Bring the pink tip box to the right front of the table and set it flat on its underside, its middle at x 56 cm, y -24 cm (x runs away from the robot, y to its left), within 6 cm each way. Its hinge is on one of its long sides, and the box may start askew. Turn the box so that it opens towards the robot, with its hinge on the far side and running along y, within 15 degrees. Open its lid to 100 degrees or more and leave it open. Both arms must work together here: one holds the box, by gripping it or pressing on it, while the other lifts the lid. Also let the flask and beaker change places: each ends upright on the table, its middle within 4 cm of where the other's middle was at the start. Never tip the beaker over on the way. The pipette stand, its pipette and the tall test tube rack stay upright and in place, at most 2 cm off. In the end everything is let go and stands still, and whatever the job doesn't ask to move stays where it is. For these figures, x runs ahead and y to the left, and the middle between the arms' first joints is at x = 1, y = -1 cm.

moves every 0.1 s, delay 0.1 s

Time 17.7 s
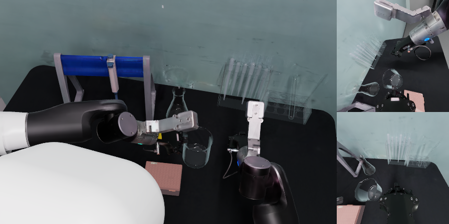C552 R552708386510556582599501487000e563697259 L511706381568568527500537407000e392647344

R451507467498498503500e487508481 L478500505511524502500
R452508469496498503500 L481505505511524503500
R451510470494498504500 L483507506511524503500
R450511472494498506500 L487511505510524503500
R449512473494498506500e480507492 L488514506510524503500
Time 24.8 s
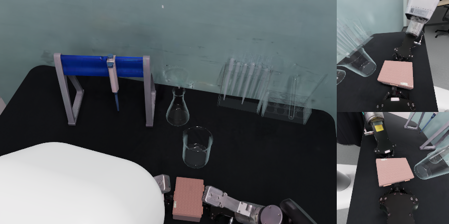C552 R528744351437564545533469589000e594668254 L504744353574563525516519403000e384671328

R506498511505483494500 L518497487495488499500
R505498511506483494500 L518497487495488498500
R503498511506483495500 L517496488495488498500
R502499510506483495500 L517496489494488498500
R501499511507483495500 L517496491494487497500
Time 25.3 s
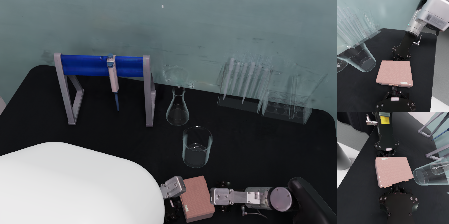C552 R533743356433568531498457590000e592669263 L510745348565567537540511409000e391681324

R499499510506484495500 L516496492494487497500
R497499505503490497500 L512497495496492497500
R497499504504491498500 L510497497496493497500
R497501503505489498500 L508497499496491497500
R496501503503492499500 L508497499497494498500
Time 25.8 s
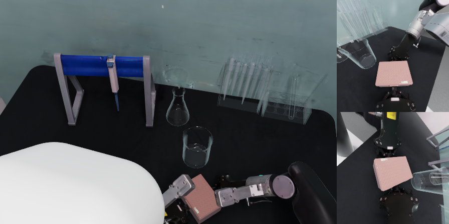C552 R534743360433570523477450583000e590669271 L515744345560568542555502417000e397688319

R496500503503493498500 L508497498496494498500
R496500503504490497500 L508498499495491497500
R496500503505489498500 L509498498495490496500
R495501504505490498500 L509498499495491497500
R496501502503494499500 L506498500497495498500
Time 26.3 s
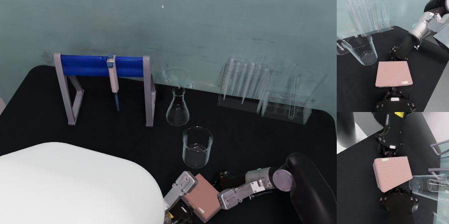C552 R535743362433572519463445575000e588669275 L518744344556570544566494425000e401692316

R495501500 L504497501
R496501498 L501498502
R496501498 L501498502
R496501498 L501498502
R496501498 L502498502
R496501498 L501498502
R496501498 L501498502
R496501498 L501498502
R496501498 L501498501
R496501498 L501498501
R496501498 L501498502
R505499500498503502500 L494496499502502500500
R513498501497507503500 L487495497504505501500
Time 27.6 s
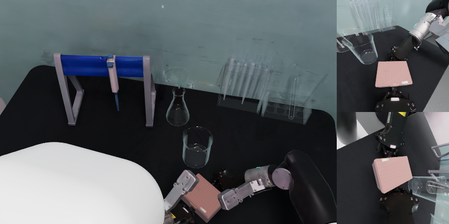C552 R534743362432571519462445574000e588669275 L518744344557569545567493426000e402693315

R519499496495515504500 L482497501507511503500
R521499491494521505500 L481499507509516505500
R519500483493522507500 L479499515511517506500
R520500480493521507500 L479498518511517506500
R520501479492521506500 L479498518511518506500
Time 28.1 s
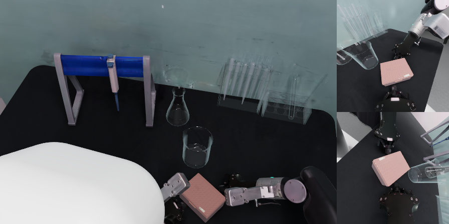C552 R542741359433567533492450586000e592667265 L511741347564566541548508413000e392684321

R519500480492522506500 L479498519512518506500
R513501480493522507500 L484499519511517506500
R509503480493522507500 L489501519511517506500
R502504479492521506500 L496502520512518506500
R497504479492521506500 L501504520511517506500
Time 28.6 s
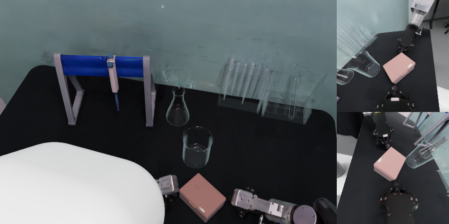C552 R548741350443564552537464586000e597660248 L505740356570564530512532406000e386670330

R490504480493521507500 L507504519511517506500
R487506481493521507500 L512504516511518506500
R484506483493519506500 L514504514510516505500
R483505484493518506500 L514504514510514504500
R482504489495514505500 L514505509507511504500
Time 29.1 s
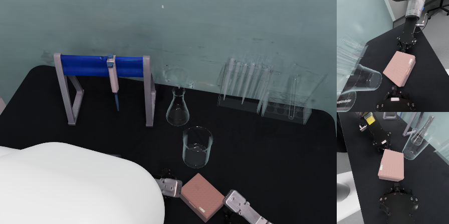C552 R542743343457564563570480568000e598657241 L511741364573565522482549415000e392665337

R481504492496509504500 L514505506505508503500
R488502497498504502500 L509503503502504502500
R495501499 L502503501
L498503500e499504498
L498503499e498504497
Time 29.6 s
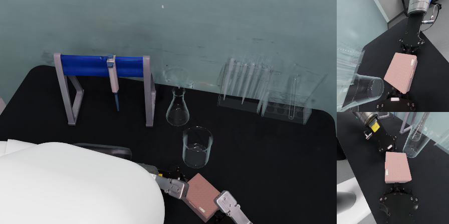C552 R537743341460565564576485563000e598658240 L515742366573566519474552419000e397664340

L498503500
L498502500
L498501500
hold
hold
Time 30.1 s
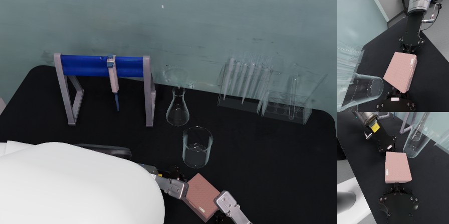C552 R537744341460565564576485563000e598658240 L514742366572567519474551418000e397665340

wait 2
R496500501500502500500 L503501499501503500500
R491500504499503501500 L507503497503506501500
R499499503500498501500 L514502492499499499500
R515497501502494500500 L519500487495491497500
R530497502503493499500 L526499482493490496500
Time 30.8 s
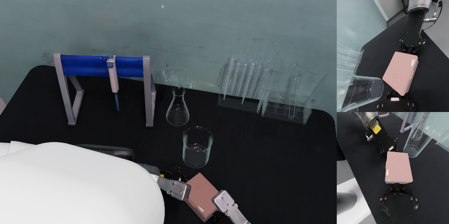C552 R538744341459565563575485565000e598659240 L517744365571567522478551417000e400667340

R534497504503494498500 L530498482493491495500
R534497508503495498500 L533498487495492495500
R533496509503495499500 L532499490495493496500
R533496512503495500500 L532498493496495496500
R532496514503495500500 L532497496496495496500
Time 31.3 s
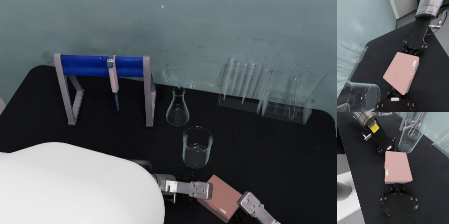C552 R555745343454565561567481571000e599655240 L530744363571565528494545411000e409675337

R530496517502496500500 L531498500497494497500
R528496518502496500500 L531498503497494497500
R527496520503496501500 L530498504497495497500
R526496522503496501500 L529497506497495497500
R525496524502496501500 L529497507497495496500
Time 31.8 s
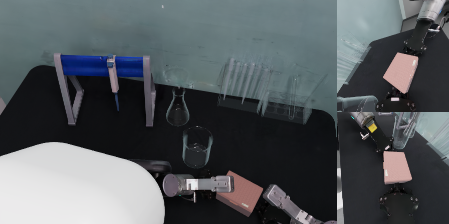C552 R571745350449563558562480576000e598659245 L543744366570564533506541409000e421679335

R522495523502497501500 L527498507498495497500
R513495517 L519498503499497498500
R509496515502498500500 L516497502498498498500
R507497514502496501500 L516497503498497497500
R508496515502497501500 L516497502499497497500
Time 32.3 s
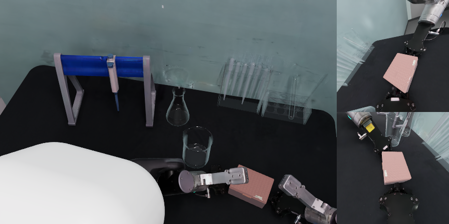C552 R580745357447563557558479578000e596664252 L550744371569563537514539409000e430681334

R506496513 L514497500499498497500
R501496509 L510497498
R499496507501498501500 L509497498
R500497506501497501500 L509497498499499498500
R501496508 L510496499
